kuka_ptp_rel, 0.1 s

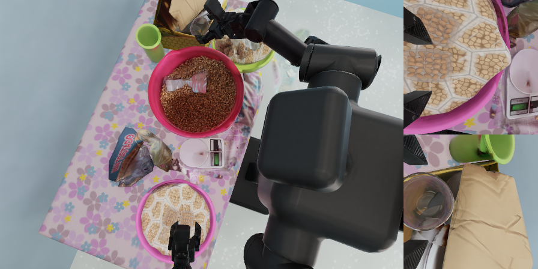R joints 15 -28 -26 -118 -30 59 -3, 437 -512 174, 70 -24 -67, -20 -97 13, 103. L joints 66 52 36 -140 -3 29 -59, 192 331 156, 11 -35 -93, -95 -30 0, 69. Camera 216 84 1027, 5 -14 -99, -94 -34 0

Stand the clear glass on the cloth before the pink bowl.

R: PTP_REL {A1 -0.03, A2 -0.01, A3 0.30, A4 0.51, A5 0.24, A6 -0.62, A7 0.13}
R: GRIP(99.4)
L: PTP_REL {A1 -0.08, A2 0.74, A3 -0.63, A4 0.46, A5 -0.48, A6 -0.71, A7 0.41}
L: GRIP(68.1)
